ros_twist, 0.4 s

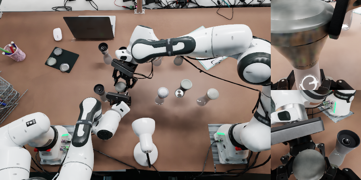R 258 122 187, -60 40 -69, 56 83 0, 65. L 262 117 67, 77 -17 -62, -21 -98 1, 53. Camera -44 18 1044, 32 2 -95, -1 -100 -2

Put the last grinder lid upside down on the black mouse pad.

right_twist: {linear: {x: 0.001, y: 0.000, z: 0.025}, angular: {x: 0.00, y: 0.00, z: 0.00}}
right_gripper: {position: 0.025}
left_twist: {linear: {x: 0.000, y: 0.000, z: 0.002}, angular: {x: 0.00, y: 0.00, z: 0.00}}
left_gripper: {position: 0.013}
